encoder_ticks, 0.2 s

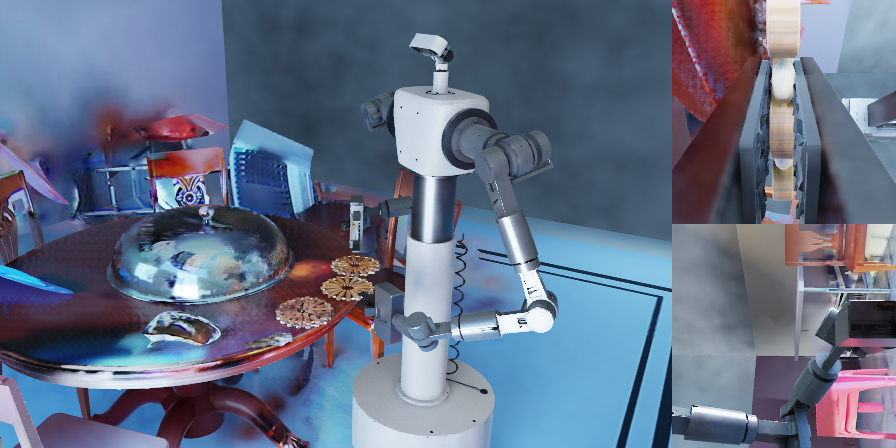R joints 72 -96 -81 -102 89 78 -8, 243 -62 158, 38 93 0, 1 0 -100, 93. L joints -75 -69 129 -95 -119 42 30, 271 77 8, 19 -98 0, -1 0 100, 6. Camera 948 1676 882, -32 -88 -34, -94 34 0
2862,958,1128,889,3061,2938,1959,93,1194,1263,3519,963,691,2526,2389,6

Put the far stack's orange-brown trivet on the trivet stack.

2862,958,1128,889,3061,2938,1959,94,1193,1278,3531,933,698,2506,2370,0
